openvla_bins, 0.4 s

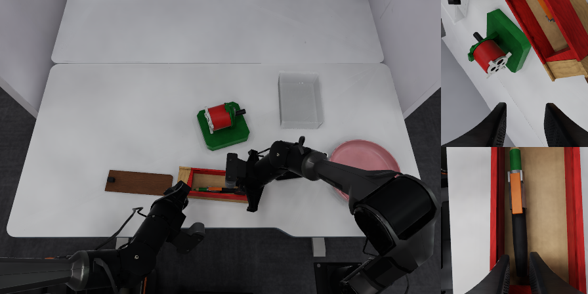R 50 113 836, -42 43 80, 7 -86 50, 16. L -98 104 717, 23 -46 86, -57 65 50, 30. Camera 876, 0 -41 -91

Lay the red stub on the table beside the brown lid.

162 104 113 140 151 89 56 128 128 128 128 128 128 77
